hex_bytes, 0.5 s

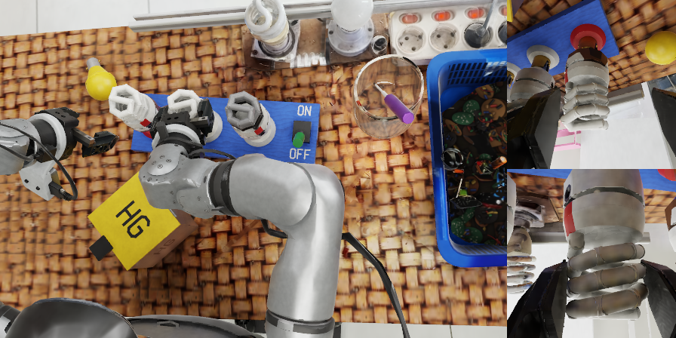R -234 724 209, -9 68 72, -99 -3 -10, 52. L -368 697 178, 20 92 34, -86 0 51, 68. Camera 853, -18 97 15, 98 18 0

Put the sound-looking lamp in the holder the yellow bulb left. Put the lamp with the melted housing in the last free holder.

7F07F87FA8067F780181F800800800800800800217
